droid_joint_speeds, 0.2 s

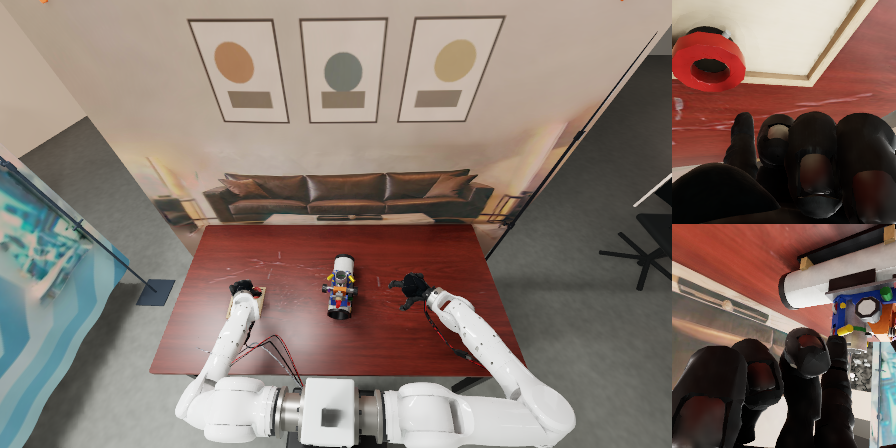R joints -93 -8 72 -110 -29 -18 -10, 411 -247 247, -13 41 -90, -94 -34 -2, 73, tips -77 -108 163, -52 -199 171, -30 -151 102, -14 -149 95, -2 -130 70. L joints 88 -49 -75 -90 60 34 -25, 498 412 61, 26 -23 -94, 66 75 0, 64, tips -49 119 204, -28 188 198, -1 133 118, 2 131 100, 14 126 83. Camera -71 -30 1282, 63 4 -77, 4 -100 -2

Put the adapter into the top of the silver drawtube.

[0.00, 0.00, 0.00, 0.00, 0.00, 0.00, 0.00, 0.22, 0.000, 0.000, 0.000, 0.000, 0.000, 0.000, 0.000, 0.000, 0.000, 0.000, 0.000, 0.000, 0.000, 0.000, 0.000, 0.00, 0.03, -0.02, 0.07, -0.06, -0.22, 0.11, 0.29, 0.000, 0.000, 0.000, 0.000, 0.000, 0.000, 0.000, 0.000, 0.000, 0.000, 0.000, 0.000, 0.000, 0.000, 0.000]
